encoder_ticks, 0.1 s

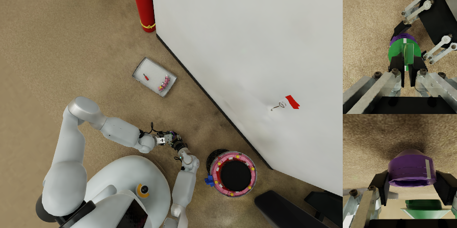R joints -42 87 -3 52 151 -5 47, 328 112 24, 4 71 -70, -100 6 0, 58. L joints 21 -44 61 -100 -71 23 -35, 312 113 98, 34 -22 -91, -55 -83 0, 10. Camera 382 164 1267, 4 5 -100, 76 -65 0
1567,3036,2017,2637,3765,1989,2578,58,2288,1552,2741,913,1237,2309,1653,10

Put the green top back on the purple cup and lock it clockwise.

1567,3036,2017,2637,3765,1989,2578,45,2284,1546,2738,923,1236,2310,1658,0
